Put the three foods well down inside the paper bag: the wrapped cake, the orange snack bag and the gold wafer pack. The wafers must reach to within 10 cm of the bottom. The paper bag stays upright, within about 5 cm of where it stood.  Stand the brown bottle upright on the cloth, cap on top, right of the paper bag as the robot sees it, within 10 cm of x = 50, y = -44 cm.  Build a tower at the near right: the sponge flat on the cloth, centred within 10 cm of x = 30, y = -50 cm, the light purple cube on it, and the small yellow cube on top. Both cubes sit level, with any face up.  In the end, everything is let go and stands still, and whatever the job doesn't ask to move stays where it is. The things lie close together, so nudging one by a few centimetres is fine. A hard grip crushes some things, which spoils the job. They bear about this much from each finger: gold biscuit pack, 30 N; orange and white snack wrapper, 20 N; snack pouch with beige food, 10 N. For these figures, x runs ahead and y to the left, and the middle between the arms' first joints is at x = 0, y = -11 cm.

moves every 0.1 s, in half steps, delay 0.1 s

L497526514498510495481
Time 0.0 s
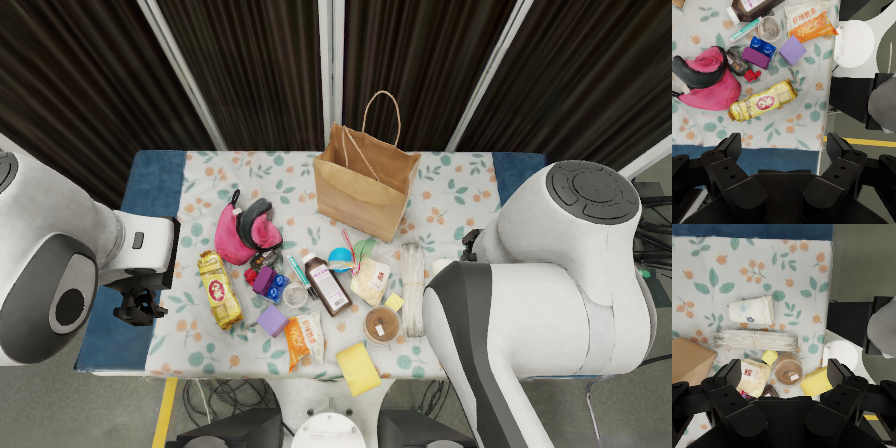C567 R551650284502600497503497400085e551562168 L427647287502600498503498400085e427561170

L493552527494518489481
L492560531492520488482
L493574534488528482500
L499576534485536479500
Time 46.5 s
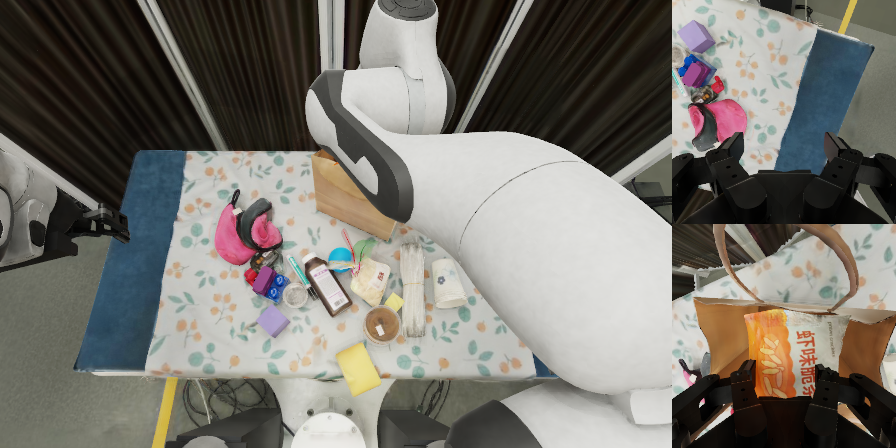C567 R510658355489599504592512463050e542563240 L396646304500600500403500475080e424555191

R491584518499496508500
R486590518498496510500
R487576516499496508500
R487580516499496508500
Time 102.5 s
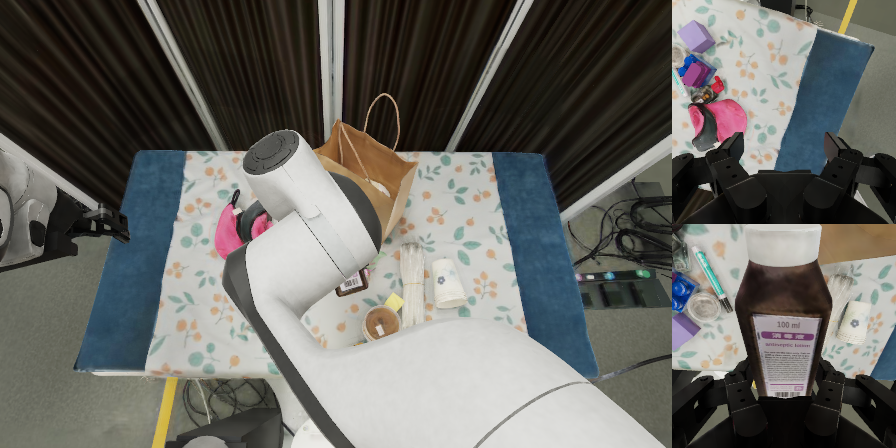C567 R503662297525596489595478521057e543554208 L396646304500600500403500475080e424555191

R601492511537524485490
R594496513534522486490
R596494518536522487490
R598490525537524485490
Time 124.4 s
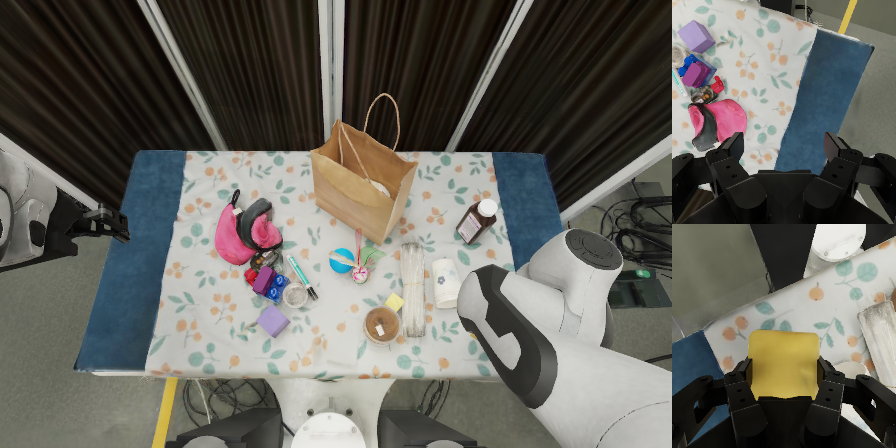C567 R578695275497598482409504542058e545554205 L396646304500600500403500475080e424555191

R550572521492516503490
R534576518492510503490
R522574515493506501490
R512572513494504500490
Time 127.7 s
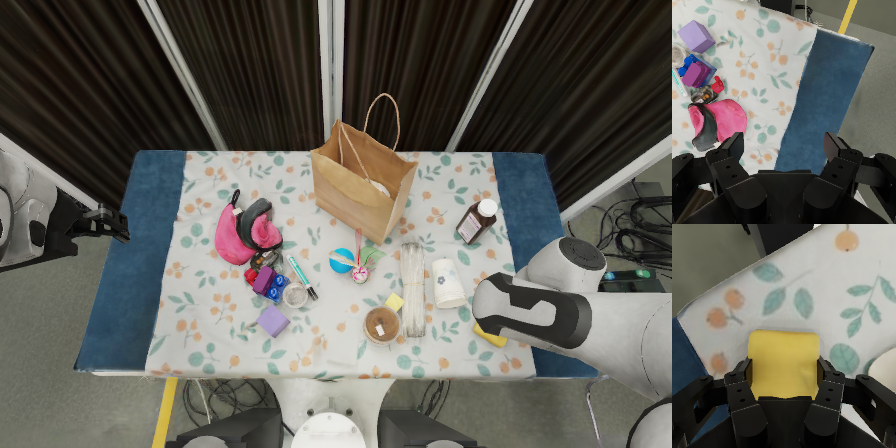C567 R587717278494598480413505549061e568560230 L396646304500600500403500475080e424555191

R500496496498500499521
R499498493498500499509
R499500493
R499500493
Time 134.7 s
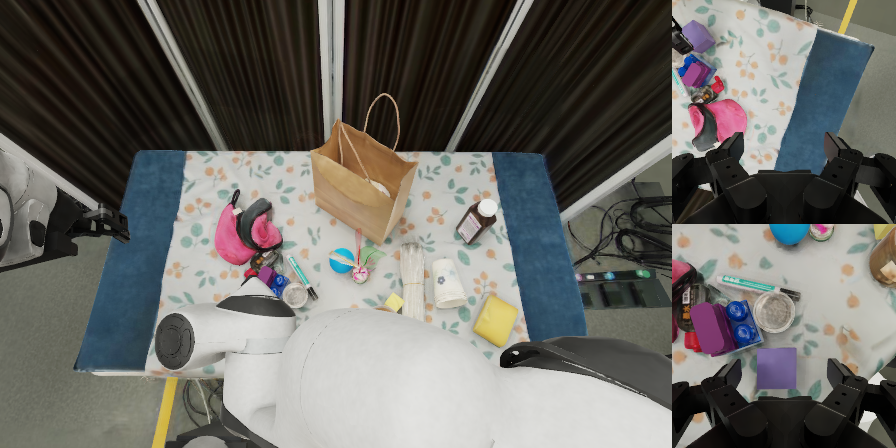C567 R462699281519596523573502432085e533562232 L396646304500600500403500475080e424555191

R479524504492500503500
R479524504492500503500
R482524501492502503500
R486522498492502503500
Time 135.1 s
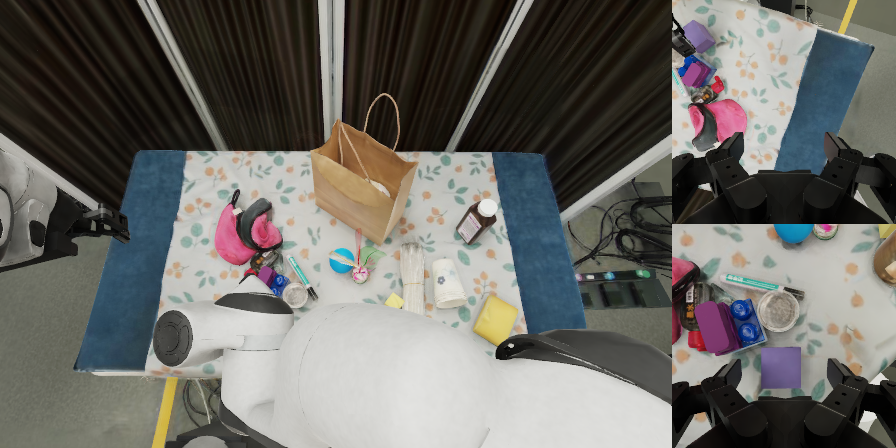C567 R461699282519596522573502432085e532563234 L396646304500600500403500475080e424555191

R492518494493500501500
R498510495
hold
R503494499
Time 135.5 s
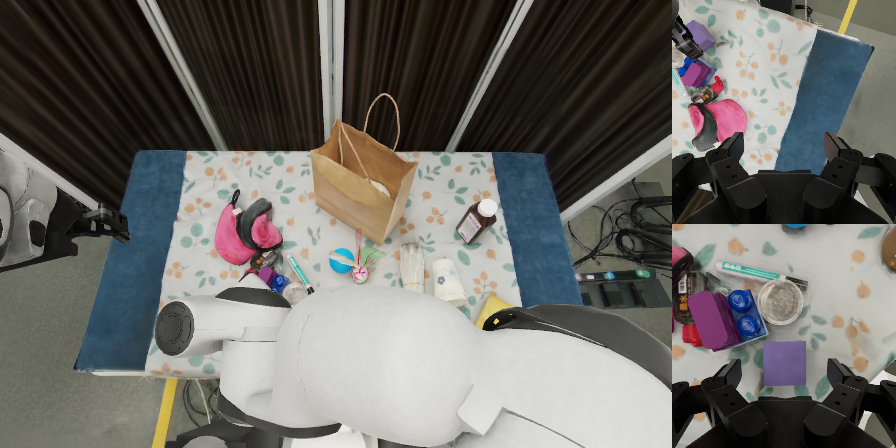C567 R459703281518597518572500431085e532565238 L396646304500600500403500475080e424555191

R504492502
R504492502
R504492502
R504492502
R504492502
R504492502
R504492502
R504492500
R504494500
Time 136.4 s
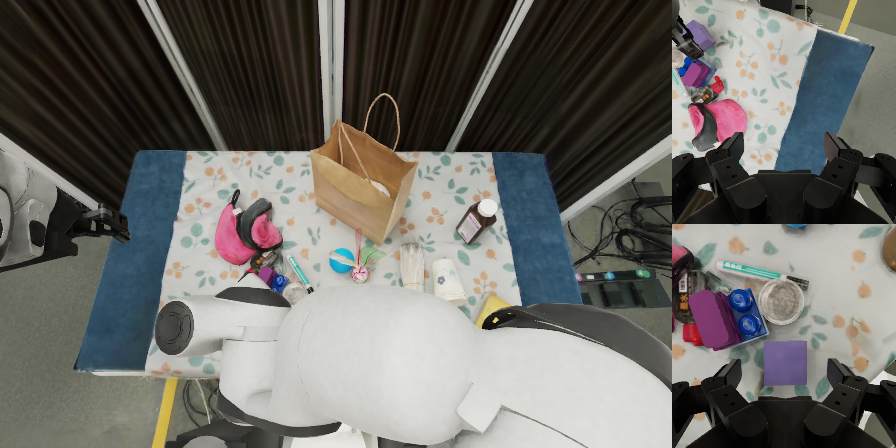C567 R459702281518597518573500431085e532565238 L396646304500600500403500475080e424555191

R505496498
R504500495
R505502493
R505504493
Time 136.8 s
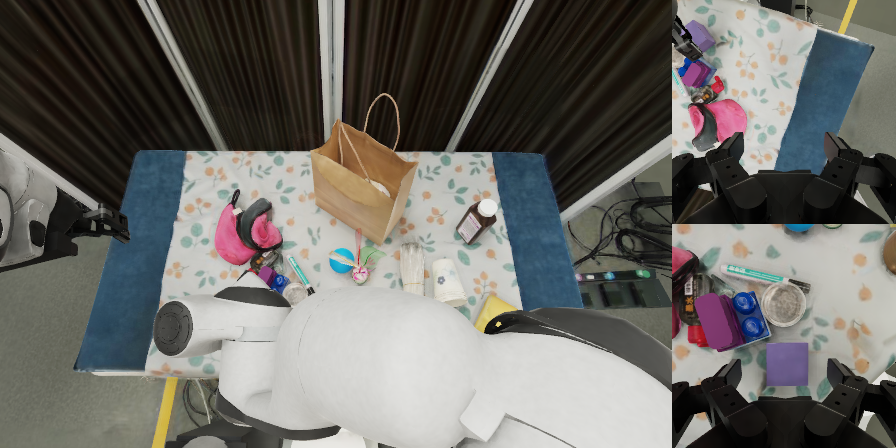C567 R459701282518597519573500432085e532564238 L396646304500600500403500475080e424555191

R504502495
R503502497
hold
R503512497500500500489
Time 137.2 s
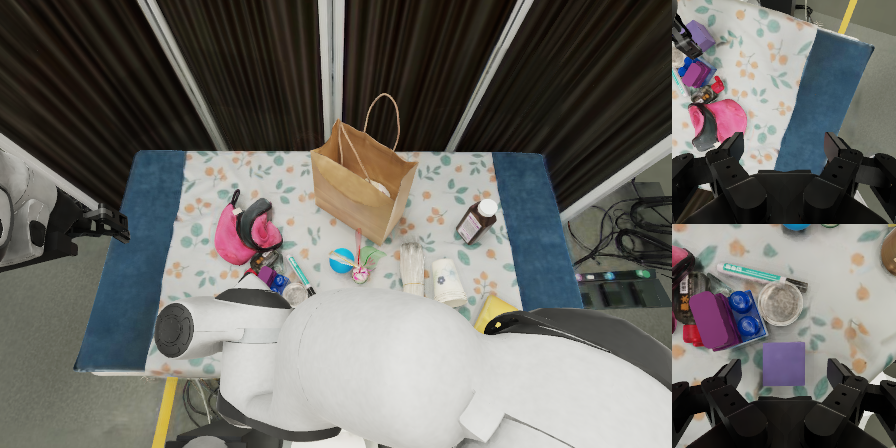C567 R459702281518597519573500432085e532564238 L396646304500600500403500475080e424555191

R505526493500498500489
R505540493500498500490
R502550494
R494558498
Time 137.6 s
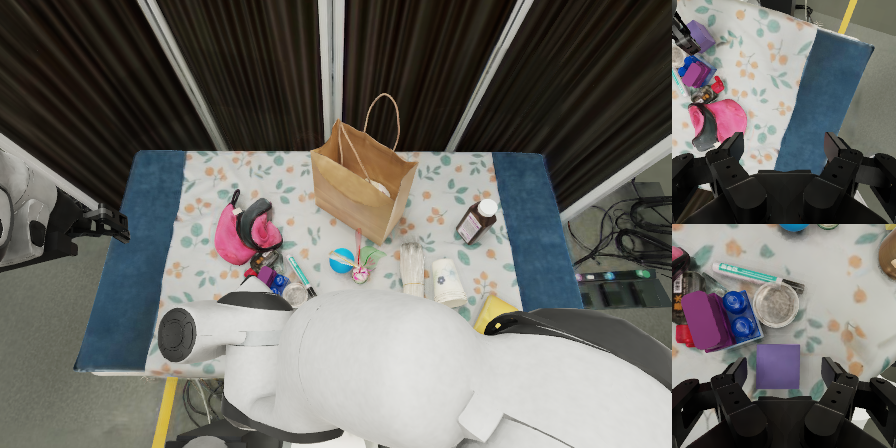C567 R461703280519596520574499433074e532564238 L396646304500600500403500475080e424555191

R488562497496502505500
R482562497495502507500
R482554497493502506500
R479548498495502507500
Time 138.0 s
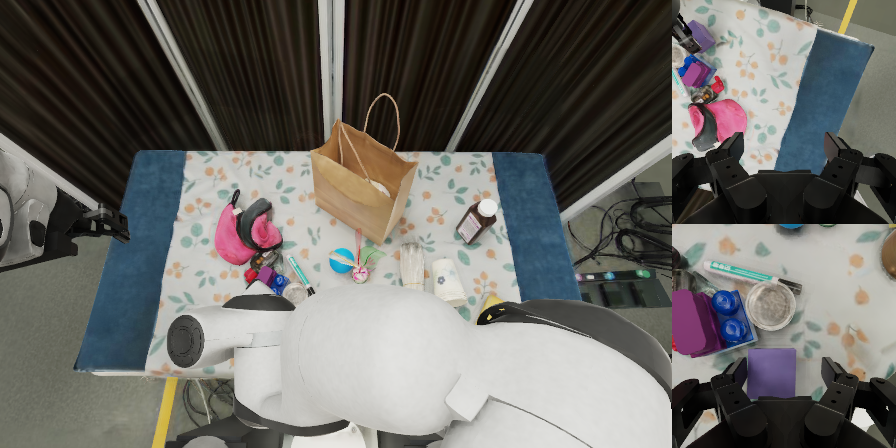C567 R463708280520596521575499433074e531566240 L396646304500600500403500475080e424555191

R478546500496502505500
R478544502496504505500
R478546502496504505500
R475548503496502505500
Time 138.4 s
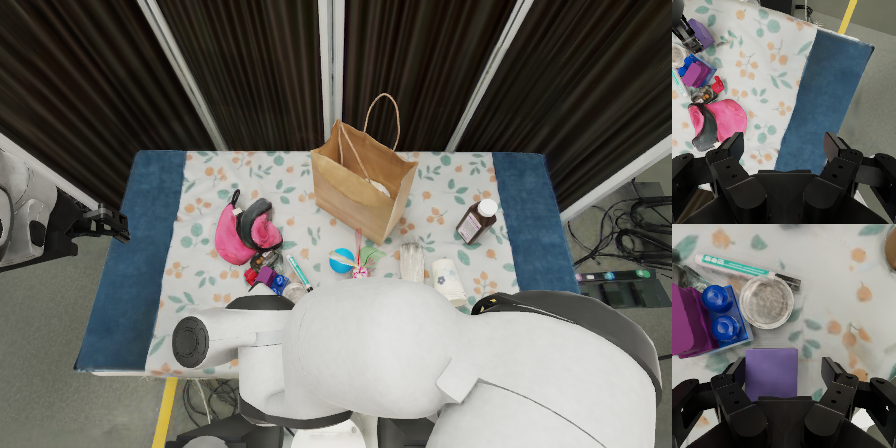C567 R464710280520596521575499433074e530567242 L396646304500600500403500475080e424555191

R474542505495502507500
R474538505495502507500
R474534506496504505500
R475530507498504506500
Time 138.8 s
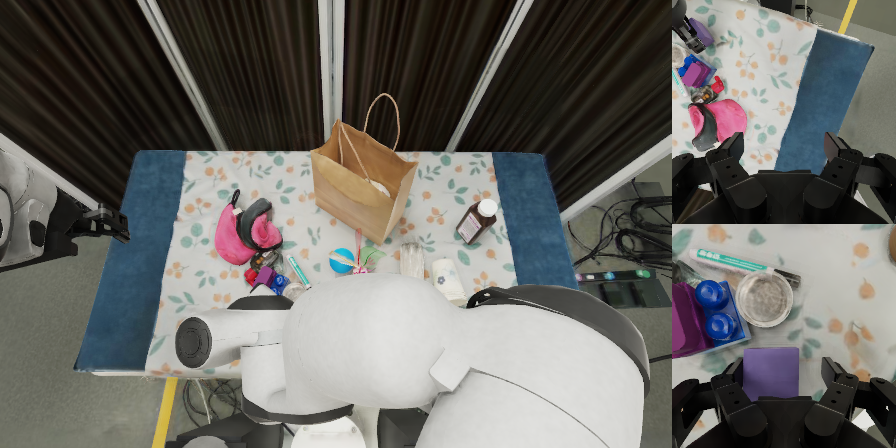C567 R464712279520596520575499433074e529568243 L396646304500600500403500475080e424555191

R475528507498502506500
R476528505498502506500
R480528502496502505500
R486526498
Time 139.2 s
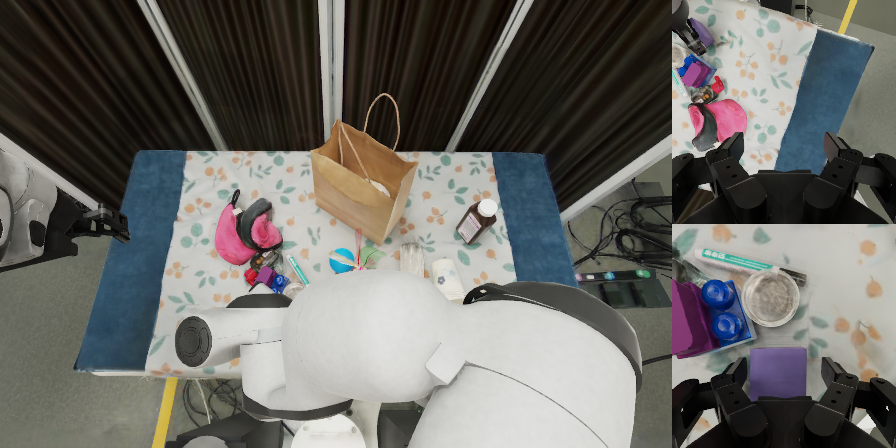C567 R462713280518596521574500433074e529569245 L396646304500600500403500475080e424555191

R491520496
R497510497
hold
R502492501
